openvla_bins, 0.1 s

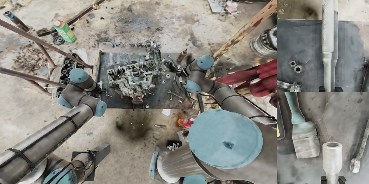R 340 -133 830, -2 6 100, -100 -4 -1, 16. L -295 15 786, -2 31 95, -100 -1 -2, 15. Camera 792, 2 -31 -95

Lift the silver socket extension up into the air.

119 135 113 128 128 128 1 129 120 120 128 126 121 0
